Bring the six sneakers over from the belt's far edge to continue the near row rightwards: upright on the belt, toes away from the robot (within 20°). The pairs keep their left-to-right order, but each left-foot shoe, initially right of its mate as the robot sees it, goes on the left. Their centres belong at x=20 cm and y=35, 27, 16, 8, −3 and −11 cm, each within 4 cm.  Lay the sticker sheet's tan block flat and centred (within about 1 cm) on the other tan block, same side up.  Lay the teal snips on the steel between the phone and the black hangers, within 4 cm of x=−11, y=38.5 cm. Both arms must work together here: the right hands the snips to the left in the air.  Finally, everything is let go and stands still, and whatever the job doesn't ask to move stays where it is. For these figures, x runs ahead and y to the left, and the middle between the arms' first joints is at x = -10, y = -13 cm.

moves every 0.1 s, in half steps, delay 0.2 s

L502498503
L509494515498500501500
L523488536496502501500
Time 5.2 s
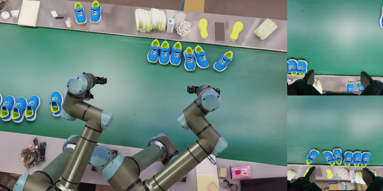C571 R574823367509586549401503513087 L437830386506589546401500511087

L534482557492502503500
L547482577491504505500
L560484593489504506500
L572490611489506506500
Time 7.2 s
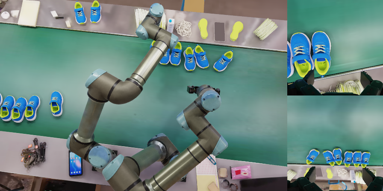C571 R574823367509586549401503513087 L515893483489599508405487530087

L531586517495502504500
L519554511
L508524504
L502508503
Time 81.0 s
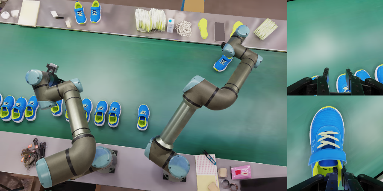C571 R644926464496600504428495569008 L381875400513594531592500462035

R497468500
R500460503
R500460503
R500462503
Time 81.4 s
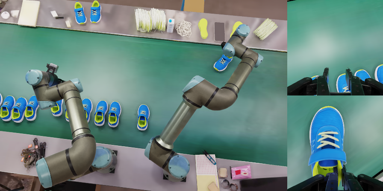C571 R643924464496600503428495569008 L381875400513594531592500462035

R500474503
R500486503
R501494502
R501494502
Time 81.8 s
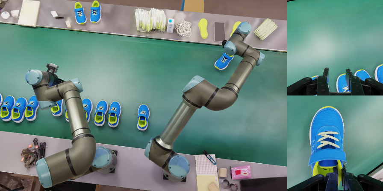C571 R643919464496600503428495569008 L381875400513594531592500462035

R500494503
R498494501
R500496500
hold
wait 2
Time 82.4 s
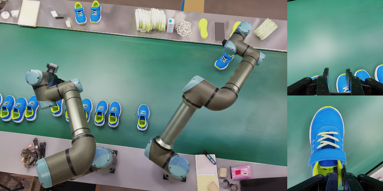C571 R643918464496600504428495569008 L381875400513594531592500462035

R496500501
R487498503500494500492
R472496504500488500492
R457492506500480500492
R441492508500474500492
R426490509500468500492
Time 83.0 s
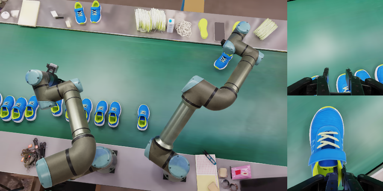C571 R639918465496600503424495564008 L381875400513594531592500462035

R415488508500460497492
R402486505500456497492
R390484502500450497492
R379484498499446498492
